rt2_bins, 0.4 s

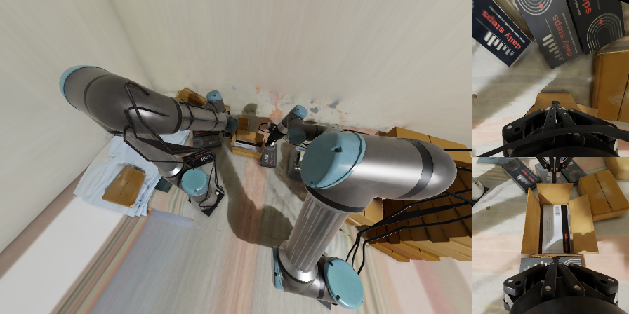R 490 159 88, -9 36 -93, 93 36 5, 0. L 402 393 104, 13 -22 -97, 94 35 4, 1. Camera -124 2 760, 50 33 -80, 55 -84 0

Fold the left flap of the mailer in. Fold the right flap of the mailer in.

0 122 142 126 128 128 128 255 134 112 125 128 128 128 254
